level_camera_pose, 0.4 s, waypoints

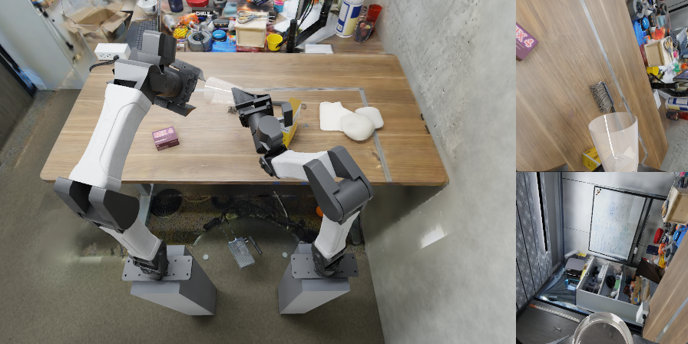R -58 593 625, -25 -19 95, 14 96 23, 59. L -158 534 575, 6 71 70, 38 -67 64, 74. Camera 861, 1 85 52, 100 -1 0
R486648406475481595514596523059 L460634394506571570538433564074

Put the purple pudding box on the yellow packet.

R510643409475504597548587508018 L438645400525556579574436522074
